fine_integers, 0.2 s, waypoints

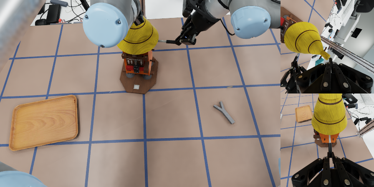R 650 -155 235, 8 48 -87, 99 -17 0, 12. L 674 7 412, 86 -15 -49, 50 42 76, 0. Camera 166 -19 798, 42 4 -91, -3 -100 -5
64978,-15465,23512,-21115,-17795,-5480,1249,67376,692,41228,12161,17426,5291,0

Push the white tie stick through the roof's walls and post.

65157,-14966,23313,-21111,-17783,-5465,0,67238,659,40660,12257,17527,5248,27
